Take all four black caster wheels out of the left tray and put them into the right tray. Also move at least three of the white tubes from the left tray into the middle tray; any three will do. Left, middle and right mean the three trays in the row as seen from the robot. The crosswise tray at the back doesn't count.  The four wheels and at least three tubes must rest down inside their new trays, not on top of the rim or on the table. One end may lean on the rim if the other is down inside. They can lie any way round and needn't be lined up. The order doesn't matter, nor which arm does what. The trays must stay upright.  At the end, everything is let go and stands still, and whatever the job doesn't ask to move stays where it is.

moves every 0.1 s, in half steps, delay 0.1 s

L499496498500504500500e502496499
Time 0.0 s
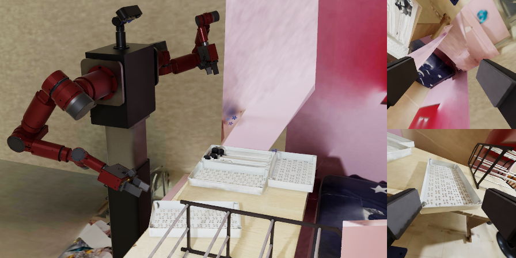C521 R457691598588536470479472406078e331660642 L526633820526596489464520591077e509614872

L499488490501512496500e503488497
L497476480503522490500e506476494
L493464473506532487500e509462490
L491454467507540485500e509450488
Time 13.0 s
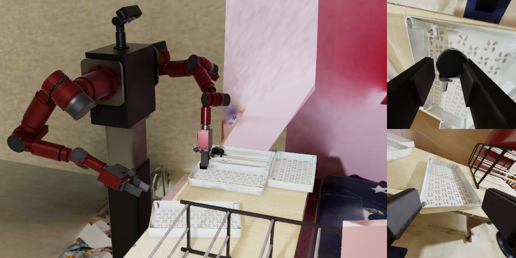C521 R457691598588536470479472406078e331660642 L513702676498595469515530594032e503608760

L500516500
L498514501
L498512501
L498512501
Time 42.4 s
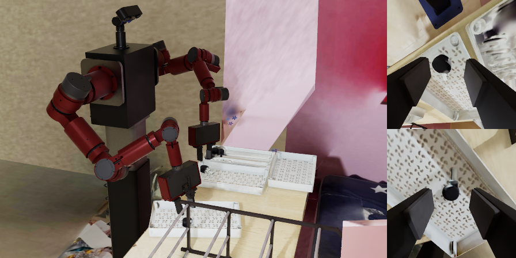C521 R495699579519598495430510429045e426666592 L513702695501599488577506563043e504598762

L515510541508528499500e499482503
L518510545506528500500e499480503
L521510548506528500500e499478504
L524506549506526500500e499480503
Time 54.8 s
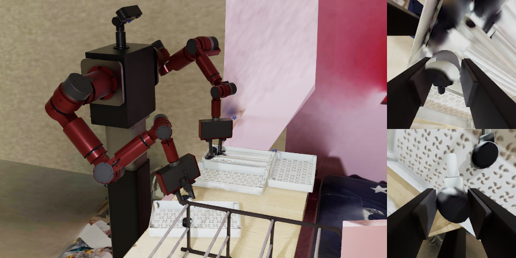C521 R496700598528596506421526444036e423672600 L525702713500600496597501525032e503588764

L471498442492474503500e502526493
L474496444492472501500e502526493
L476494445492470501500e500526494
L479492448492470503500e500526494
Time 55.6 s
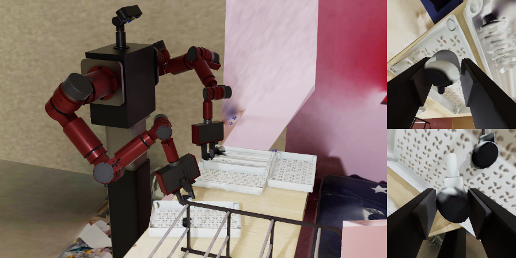C521 R496700598528596506421526444036e423672600 L517699690502599484576509565033e504598761

L492492471492480503500e499514498
L495492479494484502500e500512500
L495494485497488503500e499510498
L497498491499492503500e499506498
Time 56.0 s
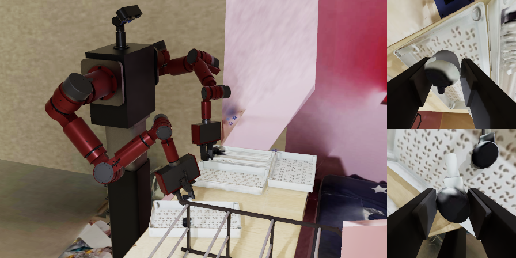C521 R496700598528596506421526444036e423672600 L515697685502598480565514575033e504601761

Le499502498
hold
hold
hold
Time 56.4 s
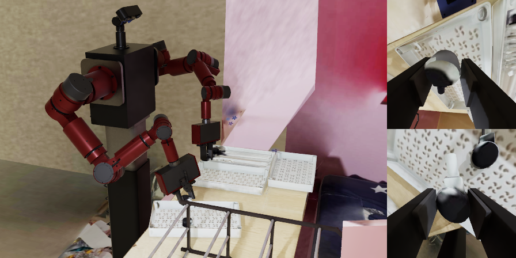C521 R496700598528596506421526444036e423672600 L515697684502598479563515576033e503602760

hold
R500508500 L500512500
R500516500 L500522500
R500520500 L498524501
R500518500 L498522501
R498514501 L498518501
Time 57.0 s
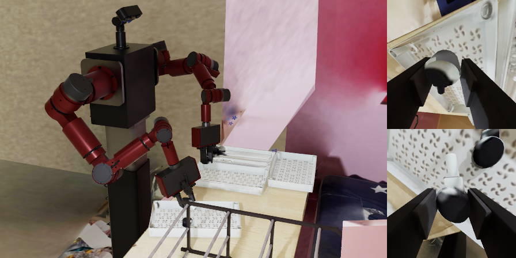C521 R496703598528596506421526444036e421673600 L515701684502598479563515576033e503604760

R498512501 L500516500
R500510500 L500514500
R500510500 L498512501
R500510500 L500512500
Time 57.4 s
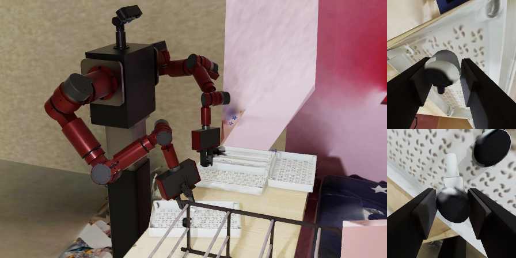C521 R496705598528596506421526444036e420674600 L515704684502598479563515576033e503607760

R500510500 L500512500
R500508500 L498512501
R498508501 L500510500
R498508501 L500508500
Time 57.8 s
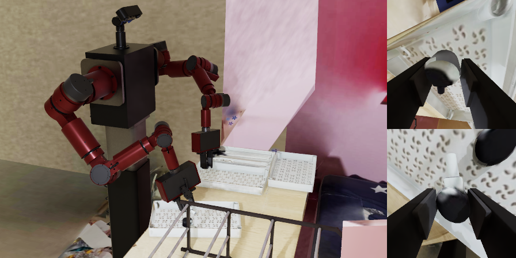C521 R496707598528596506421526444036e419675601 L515706684502598479563515576033e503609759

R499506498 L498508501
R499506498 L500508500
R500504500 L500508500
R500504500 L498506501
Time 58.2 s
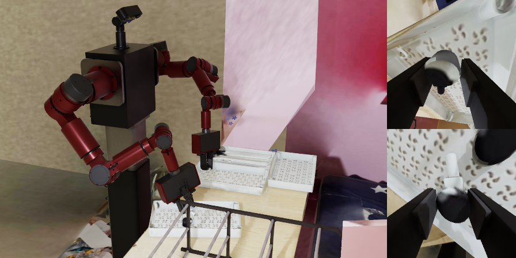C521 R496709598528596506421526444036e419675601 L515708684502598479563515576033e503610759

R500504500 L498504501
R500504500 L500506500
R500504500 L500506500e504512505
R500504500 L500504500
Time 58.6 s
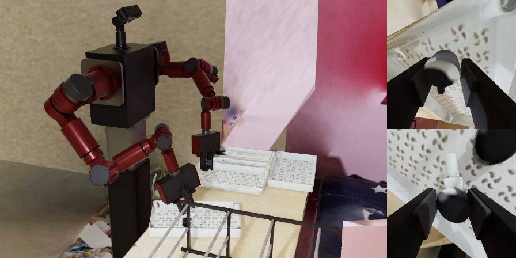C521 R496709598528596506421526444036e418675601 L515709684502598480563515576033e502611759

R500504500 L497506499
R500504500 L500506500
R500504500 L500504500
R500504500 L500504500
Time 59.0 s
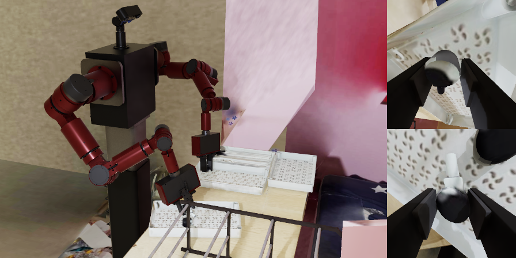C521 R496710598528596506421526444036e418675601 L515710684502598479563515576033e503613759

R498504501 L500506500
R498504501 L500506500
hold
hold
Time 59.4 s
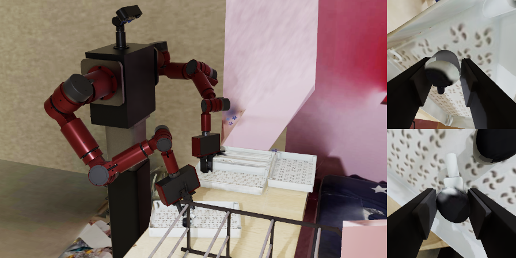C521 R496711598528596506421526444036e418676601 L515711684502598480563515576033e503613759

hold
hold
R500500500500500500514 L498500501500500500514
R500500500500500500511 L498500501500500500510
hold
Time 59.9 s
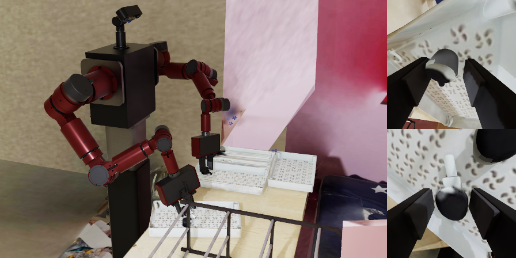C521 R496711598528596506421526444046e418676601 L515711684502598480563515576042e503613759

hold
hold
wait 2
R500488500 L502488499
R500476500 L502476499
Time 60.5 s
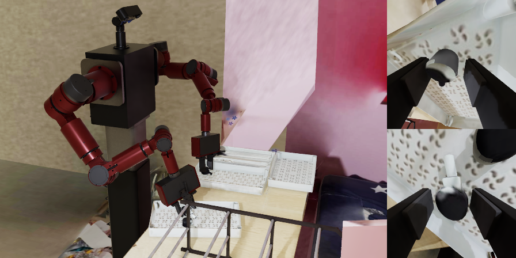C521 R495710598527596506421526444047e418675601 L515710684502598480563515576042e503613759

R503472501 L502472499
R503472501 L500472500
R502470499 L500472500
R502470499 L502470499
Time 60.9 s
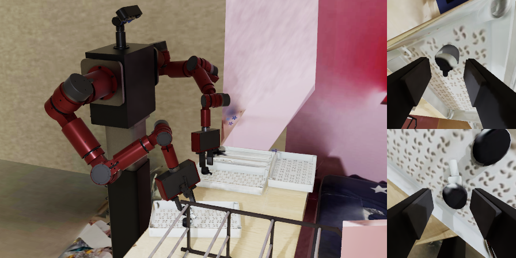C521 R495705598527596506421526444047e420674600 L515705684502598480563515576042e503609760

R504472501 L502470499
R503472501 L502472499
R502480499 L502482499
R502492499 L502494499
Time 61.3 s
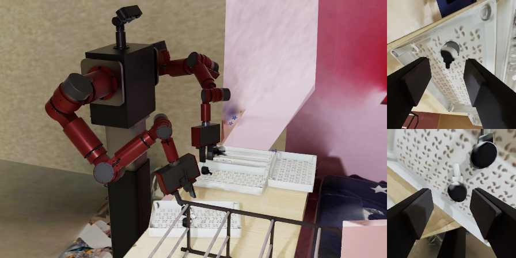C521 R495699598527596506421526444047e423672600 L515699684502598480563515576042e504605761

hold
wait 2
L499500503500502500500e501496502
L495504510502508499500e501490502
L495508521504514499500e501484502
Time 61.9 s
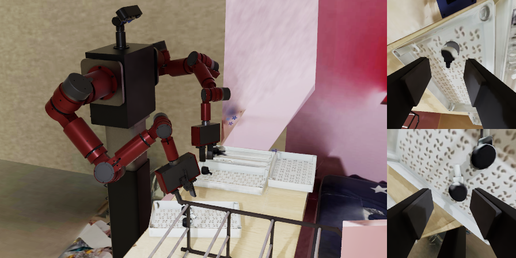C521 R496699598528596506421526444047e423672599 L515699684502598480564515575042e504603761

L494512532506520500500e501478502
L496514544508524499500e499474503
L502516554510524499500e499468504
L507516563511524500500e498464505
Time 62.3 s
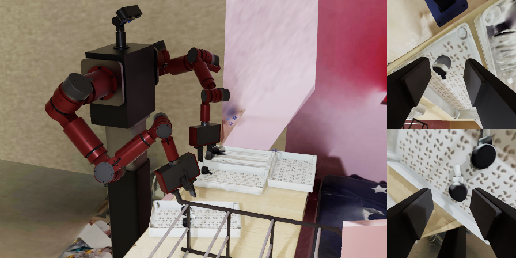C521 R496699598528596506421526444047e423672599 L513702692499599485576511564042e504598761

L513514572511522500500e496460506
L519510578510520499500e496458508
L525506582510518499500e494456508
L530502585508512499500e492458507
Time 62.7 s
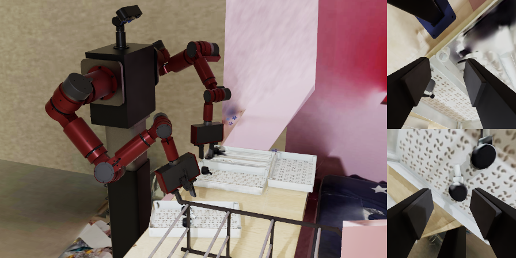C521 R496699598528596506421526444047e423672599 L516705708496600493586507551042e503590763

L534498585508508497500e491458510
L536492585508506497500e491460510
L534488577506504498500e491462510
L532486572503500497500e491466510
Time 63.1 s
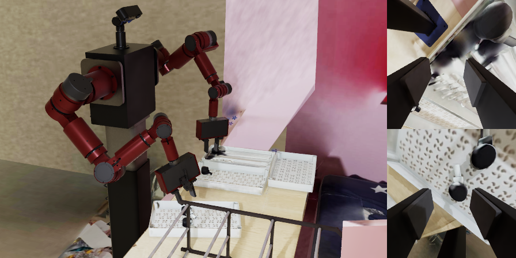C521 R496699598528596506421526444047e423672599 L522705726497600498589504545042e501582764

L528486562502498495500e491470510
L524488551e492476507
L517490536e493484505
L510494522e497490503
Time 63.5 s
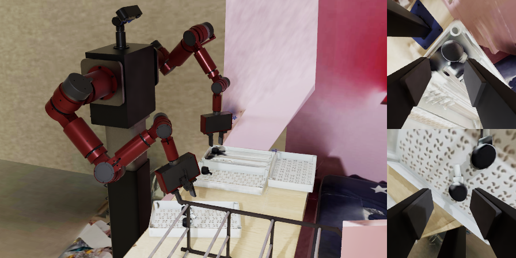C521 R496699598528596506421526444047e423672599 L528702739499600500589501545042e500576766

L503496508e499494503
hold
hold
hold
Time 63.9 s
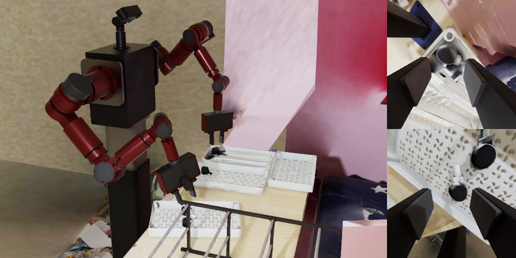C521 R496699598528596506421526444047e424672600 L529701740499600500589501545042e499575766

hold
R508500516e508498506
R530504560504494501500e523492517
R553508615507488502500e544484533
R563508660506486504500e560476551
R562504692506482504500e568468567
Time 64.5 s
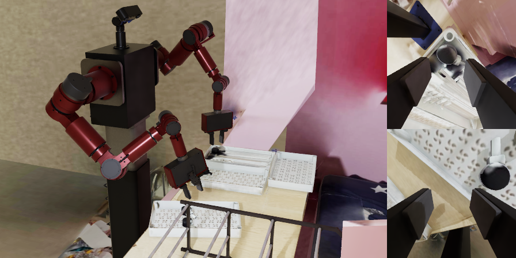C521 R504700616526596511424527441047e430669605 L528701740499600500589501545042e499575766

R552502707502482506500e570460577
R535502708498486505500e565452583
R521500690496488501500e555452583
R509500662493492498500e543454578
